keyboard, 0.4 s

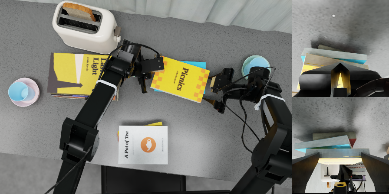R 261 895 123, -69 70 19, -31 -5 -95, 83. L 42 900 190, 59 81 7, -14 1 99, 0. Camera 961, 2 99 10, 100 -2 0

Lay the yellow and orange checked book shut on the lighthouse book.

R> a6 r82 s10 j1 L> d16 r91 s24 k1 e3 l4
